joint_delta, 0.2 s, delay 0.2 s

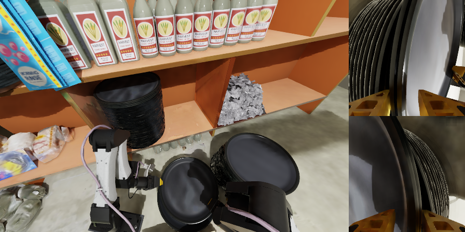R joints 72 129 9 63 24 94, 138 -102 116, 54 35 -76, -32 -75 -58, 25. L joints 6 137 16 47 56 -10, 197 193 119, 23 -81 -54, -2 -56 83, 24. Camera -6 18 865, 70 17 -69, 15 -98 -8

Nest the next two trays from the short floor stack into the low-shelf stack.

R499517513503489505495 L476522507520483478493
